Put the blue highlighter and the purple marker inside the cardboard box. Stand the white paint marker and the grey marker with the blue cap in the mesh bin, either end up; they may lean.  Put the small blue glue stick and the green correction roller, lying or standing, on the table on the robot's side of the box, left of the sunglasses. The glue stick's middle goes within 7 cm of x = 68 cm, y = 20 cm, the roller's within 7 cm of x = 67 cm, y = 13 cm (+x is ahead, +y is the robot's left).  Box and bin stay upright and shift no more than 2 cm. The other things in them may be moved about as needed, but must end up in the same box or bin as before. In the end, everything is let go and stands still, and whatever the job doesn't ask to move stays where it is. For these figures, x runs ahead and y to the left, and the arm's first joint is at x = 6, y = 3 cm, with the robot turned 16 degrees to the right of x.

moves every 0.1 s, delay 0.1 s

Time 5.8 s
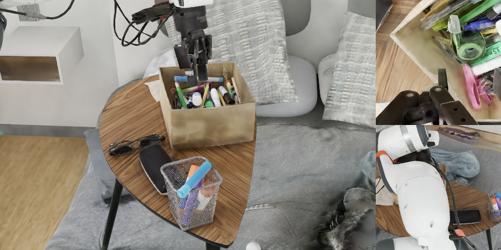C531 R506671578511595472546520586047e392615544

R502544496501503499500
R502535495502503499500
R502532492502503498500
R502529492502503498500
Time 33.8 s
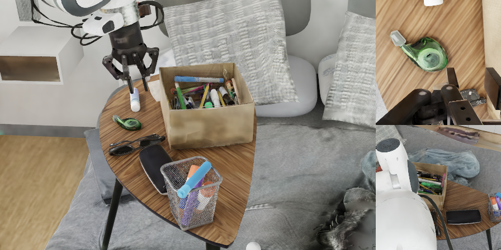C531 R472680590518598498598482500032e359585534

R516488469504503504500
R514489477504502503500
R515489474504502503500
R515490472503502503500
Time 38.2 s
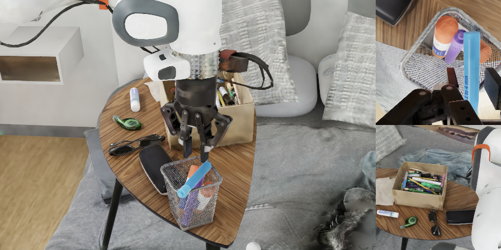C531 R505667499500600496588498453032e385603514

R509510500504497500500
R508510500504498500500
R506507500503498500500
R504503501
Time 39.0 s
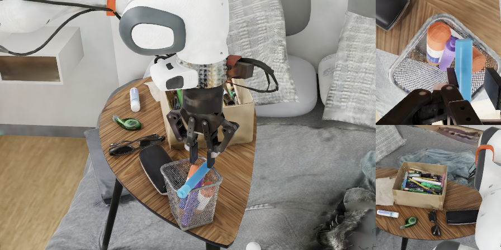C531 R508669499500600500590500455032e388606512

R497500500
R497500500
R497500500
R497500500
R497500500
R497500500
R498500500
R498500500
R498500500
R498500500
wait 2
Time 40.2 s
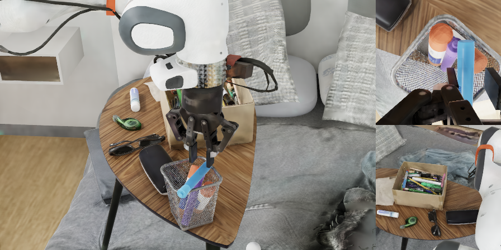C531 R507670499500600500590500456032e388606512

hold
hold
hold
R502500499
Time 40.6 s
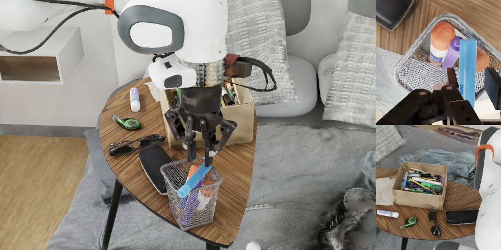C531 R507669499499600500590500456032e387606512

R502500499
R502508498500499499500
R501515496500497499500
R500519496500497499500
R499520496500496500500
R499515497500496500500
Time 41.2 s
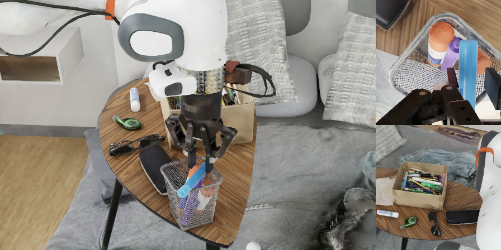C531 R507673498500600500590500456032e387605512

R499510498500497499500
R501505498
R500502499
hold
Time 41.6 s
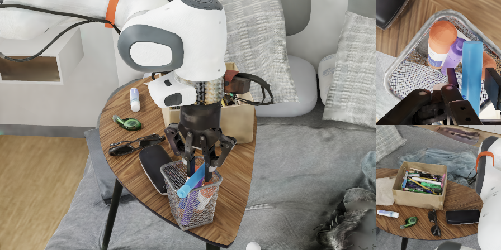C531 R506677498500600500590500457032e387605512

hold
R501499499500498499468
R502499499500498500468
R501500499500498500471
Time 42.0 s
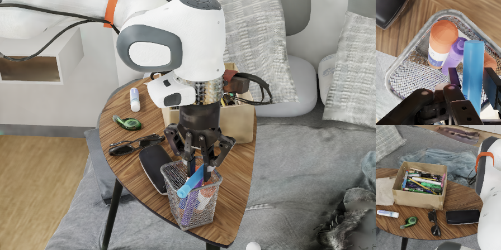C531 R506677498500600500591500458019e386605512

R501500500500498500481
R501500500500499500483
R501500500500500500483
R501500500500500500483
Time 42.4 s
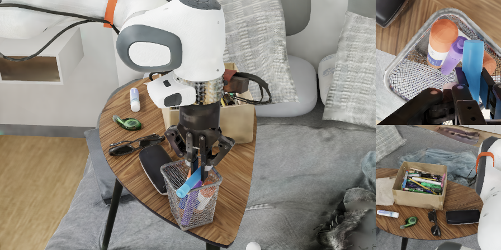C531 R506677498500600500591500459017e386605512

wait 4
R501494499
R500488498
R499474496
R497463495
R496468496
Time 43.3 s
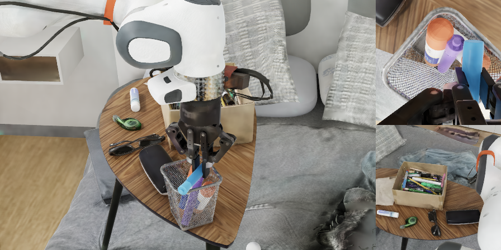C531 R507672497501600500591499459016e386605512

R496478498
R497491500
R497499500
R497501501
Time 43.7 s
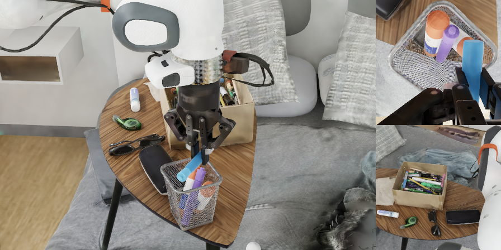C531 R506667496502600499591498459016e386604512

hold
hold
hold
R502501500
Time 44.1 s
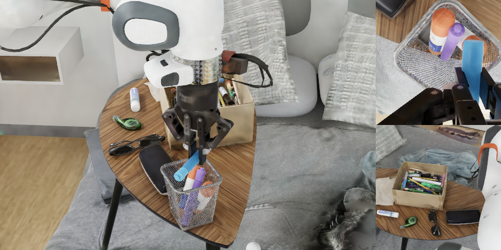C531 R505666496500600500591500459016e386604512

R502501500
R502501500
hold
hold
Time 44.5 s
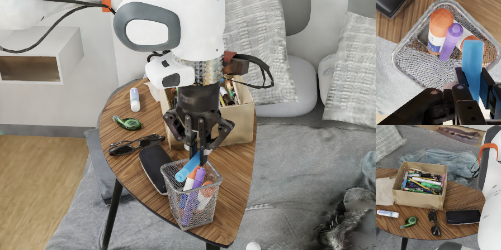C531 R506667496500600500591500459016e387605511

hold
hold
hold
R498493515501498500490
R497486528502495500490
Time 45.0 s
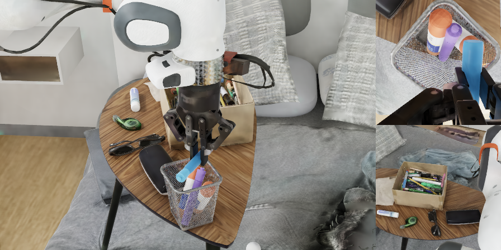C531 R506667496500600500591500459016e387605512

R497486527501496500490
R496486533501495500490
R494488537502495500490
R492488543502494500490
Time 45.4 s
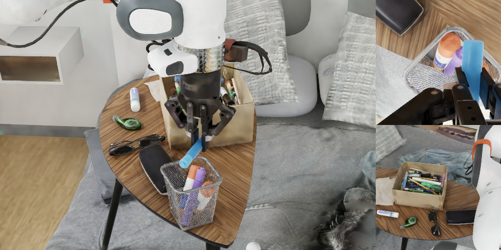C531 R507664505500600502593501464016e387605514

R492490532502495500490
R491491533502495500490
R490492535502495501490
R489493541502494501490
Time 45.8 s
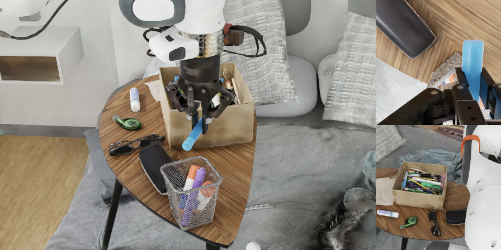C531 R506661518500600505595501470016e387604517

R490494533501495501490
R490494534501495500490
R490494536502495500490
R489495541502494500490
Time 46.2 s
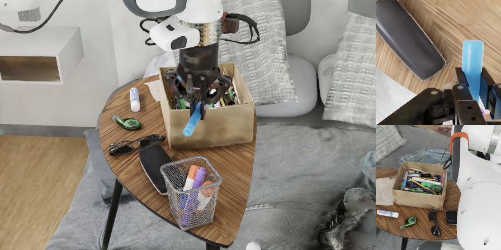C531 R506661529499600507597502476016e387604520

R489496532501495500490
R489497533501495500490
R489498536502495500490
R488499541502494500490
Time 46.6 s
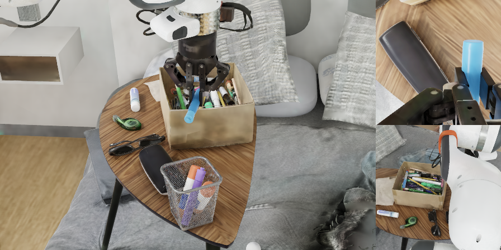C531 R505660541499600510598503482016e387604522

R490499531501495500490
R490501533501495500490
R491503535502495500490
R491504541502494500490
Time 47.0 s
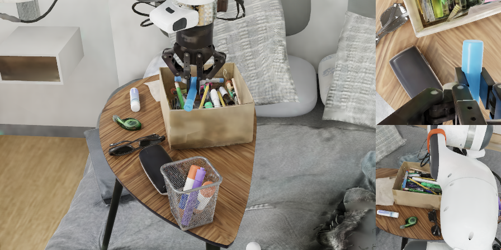C531 R503659554498599513599503488016e387604526

R493505532502495500490
R495507534502495500490
R497509536502495500490
R498511542503494500490
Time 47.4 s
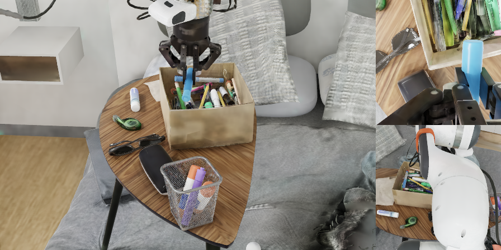C531 R501660565496599515600505495016e387604529

R500509534502495499490
R502511535502495499490
R503513537503495498490
R504515542503494498490
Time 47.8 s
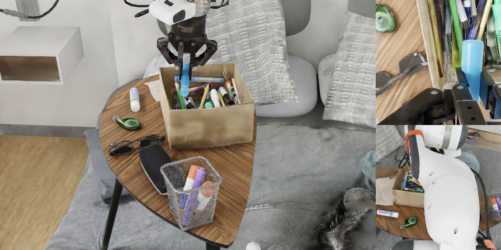C531 R499663575494599516600506500016e388606532

R505513534503496498490
R506518532503496498490
R506524531503495497490
R506528532504495497490
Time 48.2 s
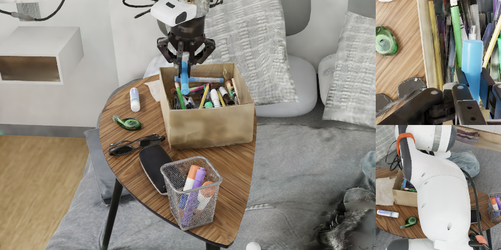C531 R498667586493598518600506506016e390608535

R505525526503496498490
R504526517503497498490
R504525508502497498490
R503524503502498498490
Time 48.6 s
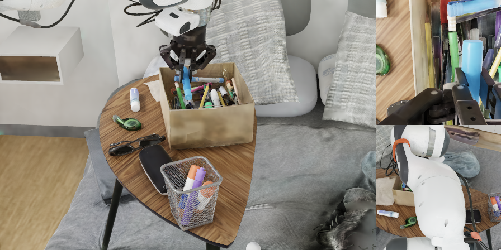C531 R499675593492598520599506512016e392611537

R502522501
R501519500502499498490
R501515499
R500513499
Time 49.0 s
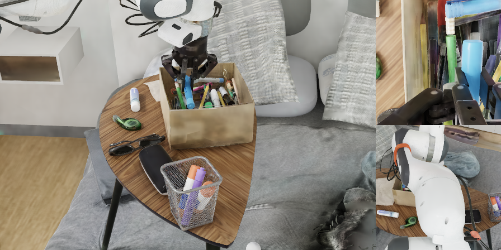C531 R500681594492597521599505514016e393613536

R500512499501499499490
R500512499
R500512500
R501510500
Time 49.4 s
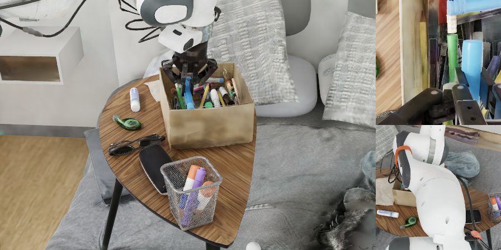C531 R500684593491597521599505516016e393613536

R501507500
R501504499
R501503499
R501503499
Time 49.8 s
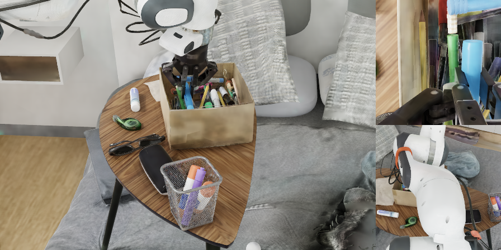C531 R500685594491597521599505516016e393613536

R499502499
R498501499
R497498499
R496497499
